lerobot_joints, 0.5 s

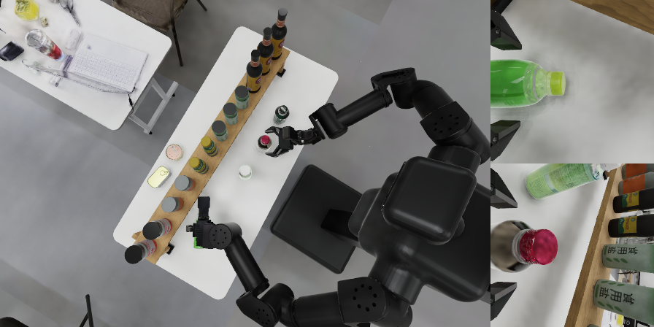R joints -26 -48 71 -105 -53 7 -25, 442 -81 70, 74 45 -50, 52 -85 1, 91. L joints -32 41 -48 -81 -28 58 -63, 494 379 31, 16 13 -98, -84 -50 -21, 88. Camera 397 176 1124, 7 -12 -99, -86 -51 0
{"right_j1.pos": -25.7, "right_j2.pos": -48.0, "right_j3.pos": 71.2, "right_j4.pos": -104.8, "right_j5.pos": -52.8, "right_j6.pos": 6.8, "right_j7.pos": -25.3, "right_grip.pos": 86, "left_j1.pos": -32.3, "left_j2.pos": 40.6, "left_j3.pos": -47.8, "left_j4.pos": -80.6, "left_j5.pos": -27.5, "left_j6.pos": 58.1, "left_j7.pos": -62.5, "left_grip.pos": 83}

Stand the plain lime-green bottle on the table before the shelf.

{"right_j1.pos": -22.4, "right_j2.pos": -59.6, "right_j3.pos": 71.1, "right_j4.pos": -118.8, "right_j5.pos": -54.0, "right_j6.pos": 5.6, "right_j7.pos": -29.3, "right_grip.pos": 85, "left_j1.pos": -32.5, "left_j2.pos": 39.1, "left_j3.pos": -47.5, "left_j4.pos": -76.6, "left_j5.pos": -27.1, "left_j6.pos": 55.2, "left_j7.pos": -60.8, "left_grip.pos": 44}
